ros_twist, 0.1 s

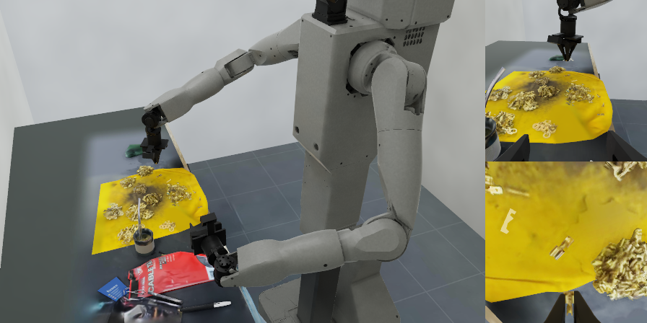R 540 -492 75, 2 -2 -100, 86 -52 3, 6. L 547 70 189, -1 -100 0, -100 1 1, 53. Base. Camera 861 1073 1138, -34 -75 -57, -91 42 0

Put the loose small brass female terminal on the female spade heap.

right_twist: {linear: {x: 0.055, y: -0.032, z: -0.044}, angular: {x: 0.02, y: 0.08, z: -0.01}}
right_gripper: {position: 0.000}
left_twist: {linear: {x: 0.000, y: 0.000, z: 0.000}, angular: {x: 0.00, y: 0.00, z: 0.00}}
left_gripper: {position: 0.052}
cmd_vel: {linear: {x: 0.000, y: 0.000}, angular: {z: 0.00}}
